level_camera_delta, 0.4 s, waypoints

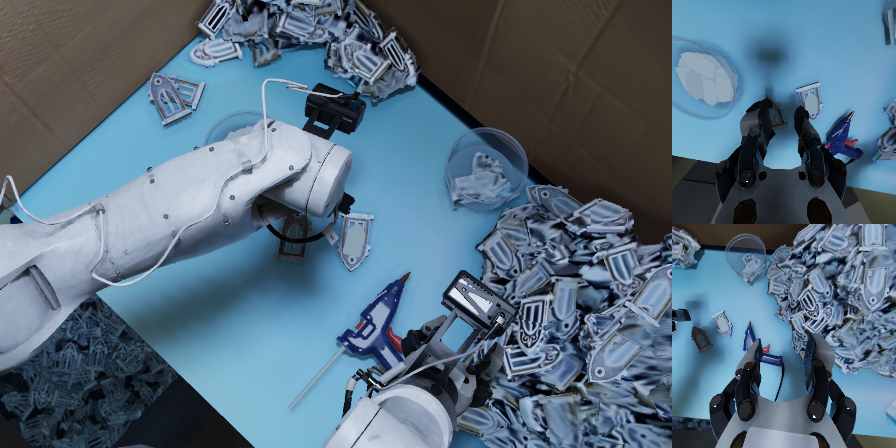R 145 851 133, 44 70 56, 79 0 -61, 59. L -19 940 338, 10 97 23, 92 1 -40, 29. Camera 1022, 0 95 30, 100 0 0

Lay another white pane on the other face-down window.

R500500500500500500501 L393515585487530507499
